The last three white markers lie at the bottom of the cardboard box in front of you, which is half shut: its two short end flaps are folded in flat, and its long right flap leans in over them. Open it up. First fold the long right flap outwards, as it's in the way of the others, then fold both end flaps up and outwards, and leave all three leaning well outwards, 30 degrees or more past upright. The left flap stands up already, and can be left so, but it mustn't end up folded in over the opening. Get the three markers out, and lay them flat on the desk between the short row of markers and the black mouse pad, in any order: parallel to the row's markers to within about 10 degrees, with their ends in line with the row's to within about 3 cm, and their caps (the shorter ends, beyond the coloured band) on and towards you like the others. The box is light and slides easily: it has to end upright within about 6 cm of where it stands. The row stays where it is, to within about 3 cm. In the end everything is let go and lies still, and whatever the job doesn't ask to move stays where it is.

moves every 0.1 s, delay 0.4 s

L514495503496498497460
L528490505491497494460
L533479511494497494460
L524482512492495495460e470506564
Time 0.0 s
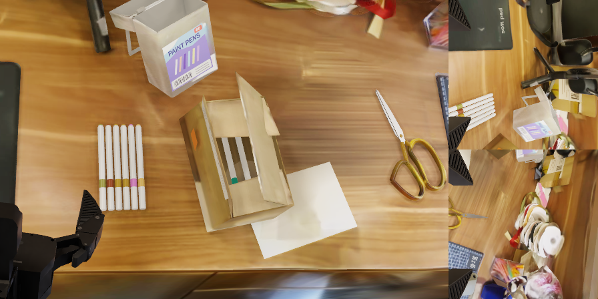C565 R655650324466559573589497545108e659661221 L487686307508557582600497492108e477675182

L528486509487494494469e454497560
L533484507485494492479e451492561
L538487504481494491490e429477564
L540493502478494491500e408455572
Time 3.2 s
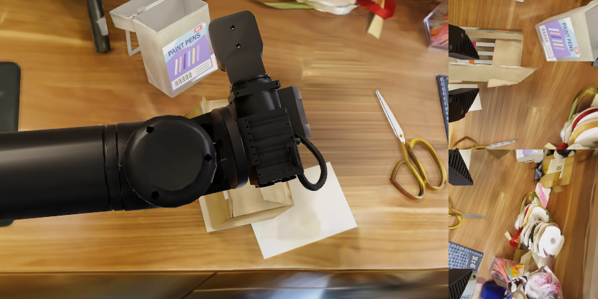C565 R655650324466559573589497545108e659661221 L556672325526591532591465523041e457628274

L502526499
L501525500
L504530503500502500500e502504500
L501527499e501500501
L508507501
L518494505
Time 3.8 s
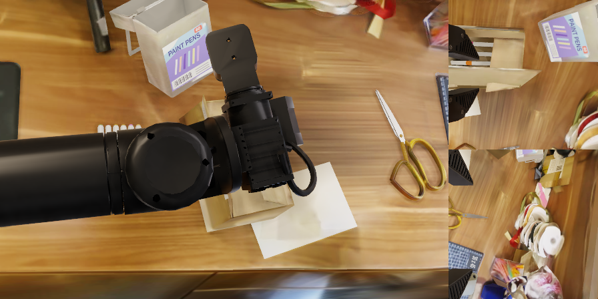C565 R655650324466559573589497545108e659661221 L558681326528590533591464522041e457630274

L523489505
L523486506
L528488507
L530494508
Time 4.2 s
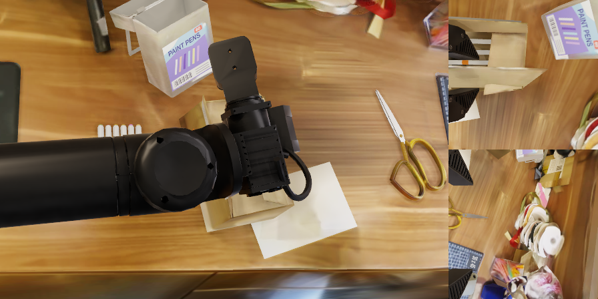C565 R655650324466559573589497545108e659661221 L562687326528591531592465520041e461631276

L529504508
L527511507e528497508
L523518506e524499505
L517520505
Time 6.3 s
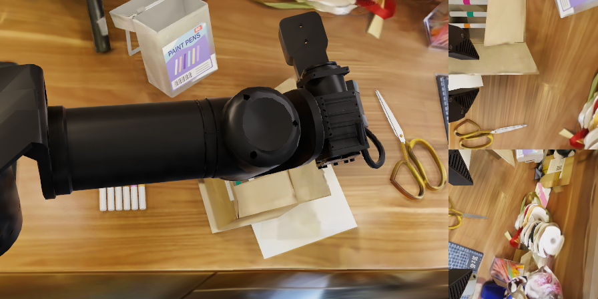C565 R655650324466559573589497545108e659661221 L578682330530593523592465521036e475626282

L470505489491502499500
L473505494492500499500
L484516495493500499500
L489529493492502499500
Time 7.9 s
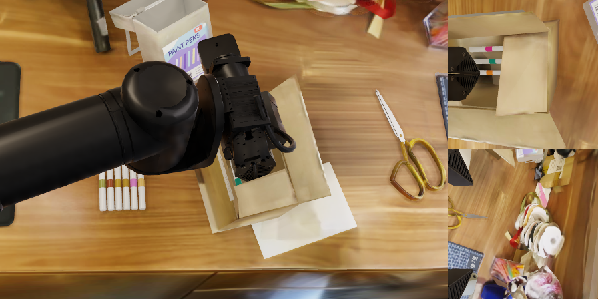C565 R655650324466559573589497545108e659661221 L561695318533594494592469526000e463634276

L509494468503499500500
L508502467505499501500
L507514467506499502500
L506520472506499502500
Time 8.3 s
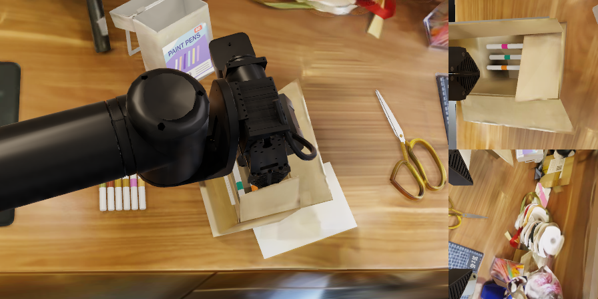C565 R655650324466559573589497545108e659661221 L563686310533594495592469526000e462634275

L501506495509498505500e505489507
L496489519513497508500e511472517
L494489536517497509500
L492505534515497509500
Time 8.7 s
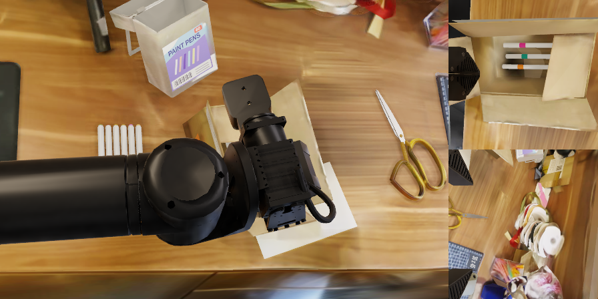C565 R655650324466559573589497545108e659661221 L566690300531595505591469526000e462635275

L493510522509497507500
L493514520507497506500e509484508
L493518526510498506500e512483509
L490521528511498507500
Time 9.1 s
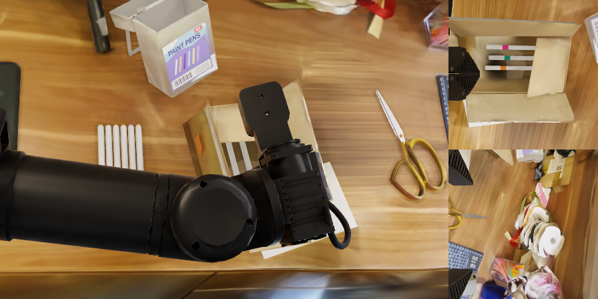C565 R655650324466559573589497545108e659661221 L564688311519595525594475524000e466629279

L491523526510497507500
L492523527510497507500
L492523526510497507500
L493512519505498504500e510496503
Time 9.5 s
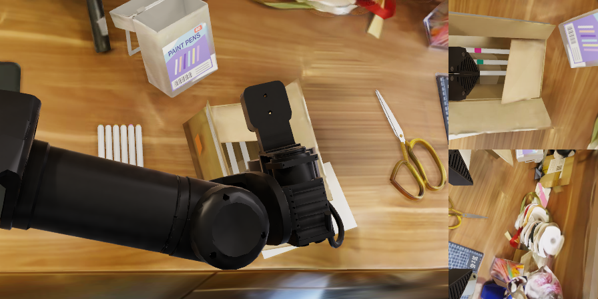C565 R655650324466559573589497545108e659661221 L561695320509592538595480525000e471626281

L495501513e502490503
L497482514
L498474509
L498469511
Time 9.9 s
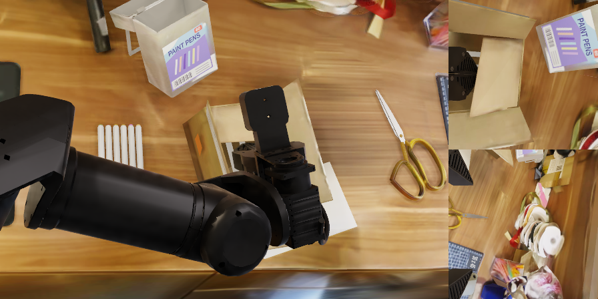C565 R655650324466559573589497545108e659661221 L558703329500588547596486526000e475626283

L498469512
L496472519502500497500
L495475525502500495500
L492486530502499493500e486489498
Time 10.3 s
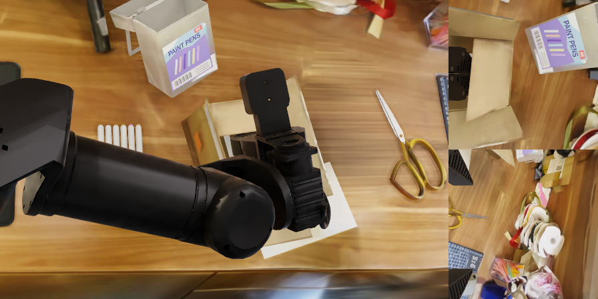C565 R655650324466559573589497545108e659661221 L557695333499588548596486526000e474622283

L491493535503499492500e485495496
L489506532502499495500
L490514528501499497500
L497504502497500502500
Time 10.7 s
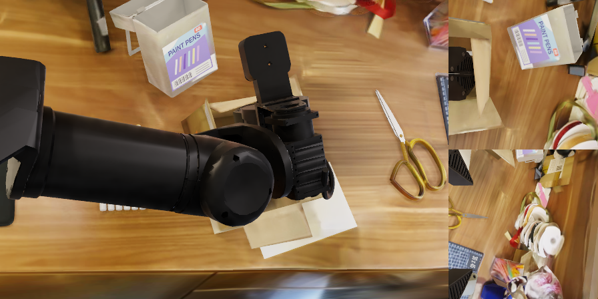C565 R655650324466559573589497545108e659661221 L556686342506587549594479526000e471618283

L501491479493500506500
L511480472493502506500
L511486470494502506500
L509493468495502506500
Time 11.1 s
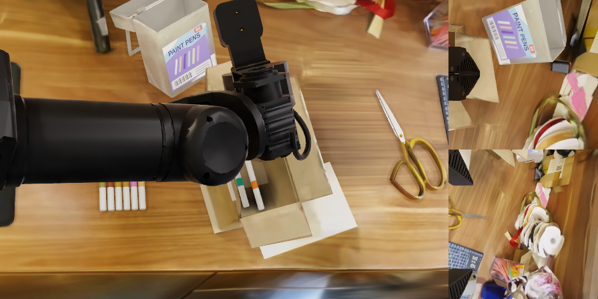C565 R655650324466559573589497545108e659661221 L551690350507587549593477527000e469616283

L508498468495502505500
L506497481497501502500
L505498485497500502500
L504499484497500502500e509484503
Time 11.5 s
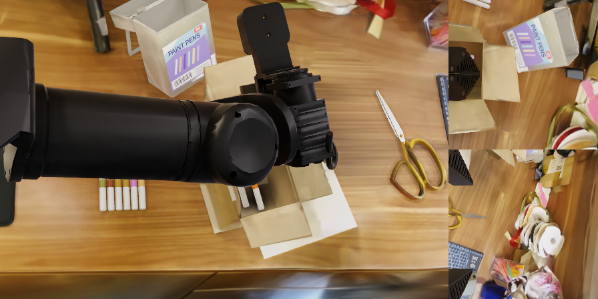C565 R655650324466559573589497545108e659661221 L555685337499592540596489527000e472613284

L505499484497501502500e509481503
L501497489
L501499490499500502500
L502500491
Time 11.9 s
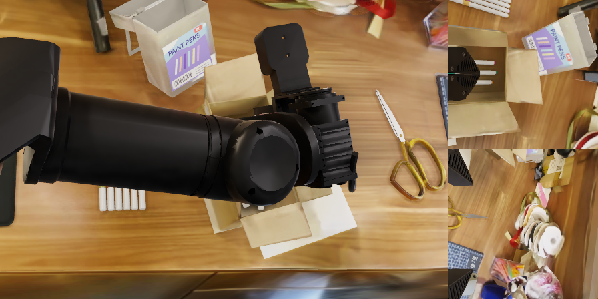C565 R655650324466559573589497545108e659661221 L557685329496594533596494527000e475611285

L502500493499500501500e506490501
L502500492e505489501
L502498494499501501500
L501500493
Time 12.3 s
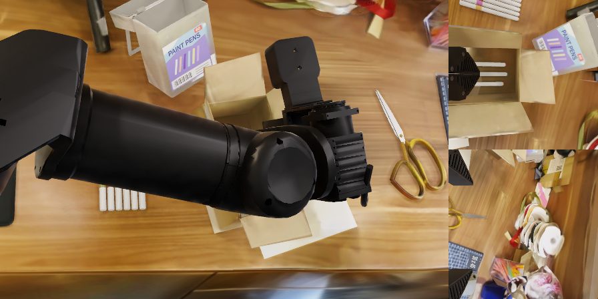C565 R655650324466559573589497545108e659661221 L558685325494595532596497527000e478607286

L501499497
hold
hold
hold
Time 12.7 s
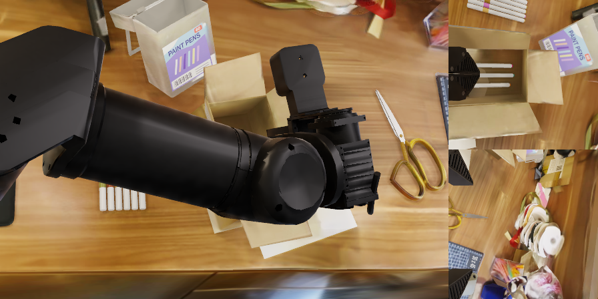C565 R655650324466559573589497545108e659661221 L558685322492595530596499527000e479605286

L500513506499500500517
L499527512497500500517
L497535514495499500515
L497535512496499499506
L497534509e501525499
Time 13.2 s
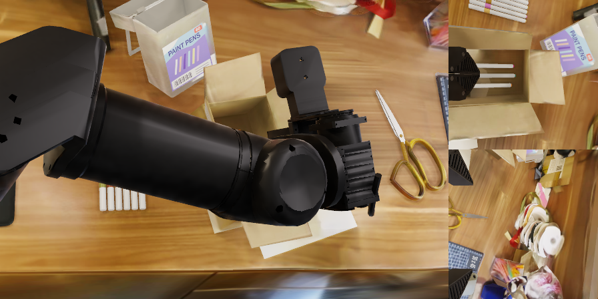C565 R655650324466559573589497545108e659661221 L559686323493595530597499526002e480607286

L497532506498499500500e502525498
L498520502
L499514503
L500516502
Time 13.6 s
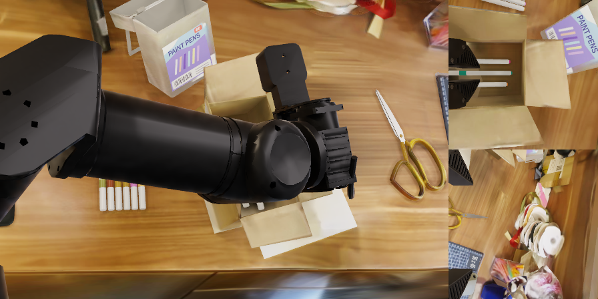C565 R655650324466559573589497545108e659661221 L558699328494596526596499526017e481612286

L499518500
L499514501
L499511501
L499510501e500510498
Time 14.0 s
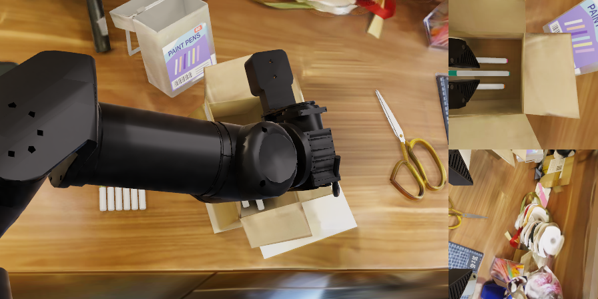C565 R655650324466559573589497545108e659661221 L557706329494597524596499527017e482618286

L500509501e500510498
L499509500
L499508501
L499508501
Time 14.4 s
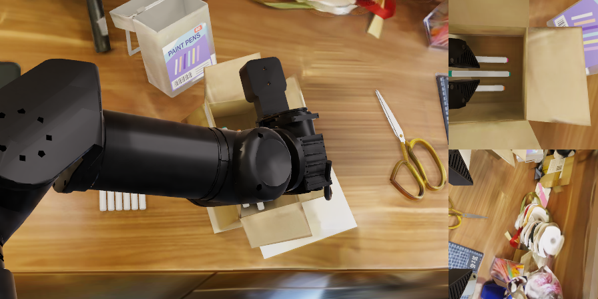C565 R655650324466559573589497545108e659661221 L557711329494597524596499527017e482620285

L499505500
L499503500
hold
hold
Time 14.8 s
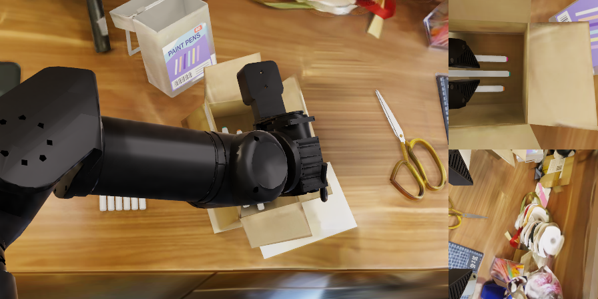C565 R655650324466559573589497545108e659661221 L557713329494597524596499527017e483623285

L500502500500500500483
L500502500500500500483
L500501500500500500490
L500502500500500500492
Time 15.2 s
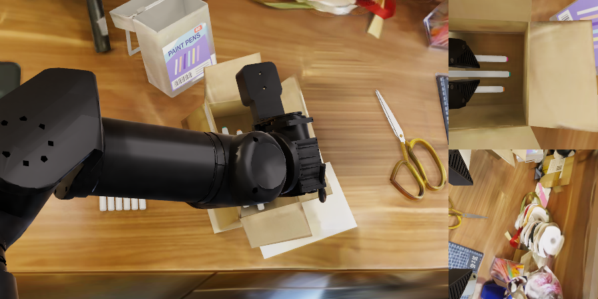C565 R655650324466559573589497545108e659661221 L557714329494597524596500527017e483623285

L500494499500500500492
L500486498500500500492
L501469497
L501457498
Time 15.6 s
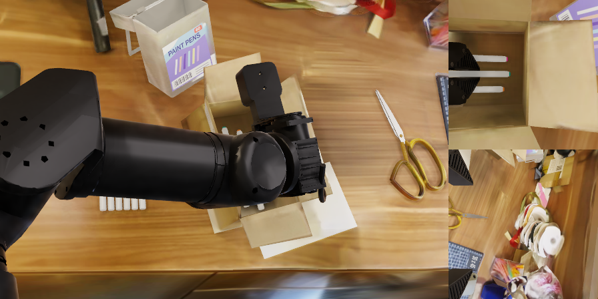C565 R655650324466559573589497545108e659661221 L557714330494597524596500528009e483622285

L503451499
L502452499
L502452499
L502453499
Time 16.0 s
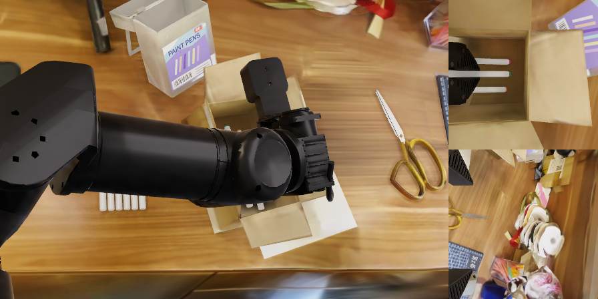C565 R655650324466559573589497545108e659661221 L557704328493597523596500527009e481618285

L502471500
L501489501
hold
hold
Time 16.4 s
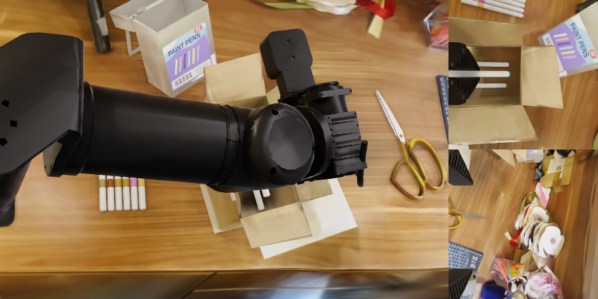C565 R655650324466559573589497545108e659661221 L558686327493597523596500528009e479611286

hold
hold
hold
L489480496500502500492
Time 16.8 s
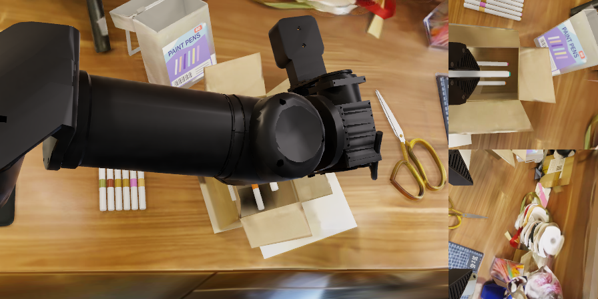C565 R655650324466559573589497545108e659661221 L558683327494597524596500528009e477608285

L478460493
L474464490501502499492
L474481484501503499492
L472491479500503500492
L471499484500503500492e470489486
L470508489500503500492e470491485
